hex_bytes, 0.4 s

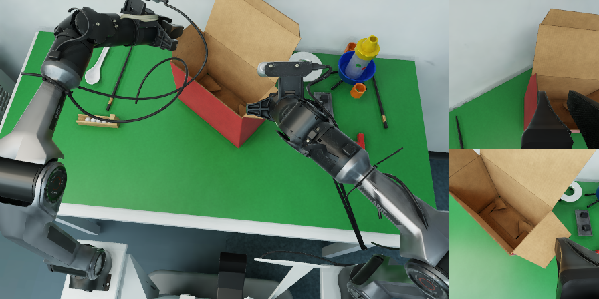R 115 615 359, -2 77 64, 100 -1 5, 0. L -109 570 518, 56 58 59, 76 -7 -65, 30. Camera 861, 0 93 38, 100 0 0

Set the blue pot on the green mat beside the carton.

7FF7FB7FF800800800FFF8688047708017F980FB1C
